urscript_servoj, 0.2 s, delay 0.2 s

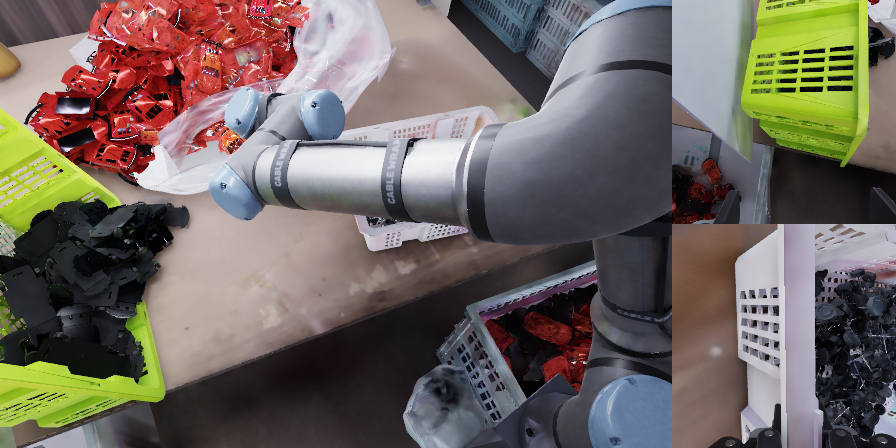R joints -63 -122 -87 -91 64 53, 587 -288 86, -21 -59 -78, -26 -73 63, 24. L joints -44 -53 -112 -87 71 42, 367 369 413, 45 -1 -89, 1 -100 1, 87. Camera 159 39 756, 46 -30 -84, -54 -84 0
servoj([-1.0988, -2.1286, -1.5252, -1.5883, 1.1256, 0.9263]) # right
rq_move(185) # right
servoj([-0.7641, -0.9233, -1.9463, -1.5113, 1.2372, 0.7293]) # left
rq_move(1) # left

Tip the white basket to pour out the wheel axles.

servoj([-1.1010, -2.0548, -1.5307, -1.5733, 1.1717, 0.8817]) # right
rq_move(255) # right
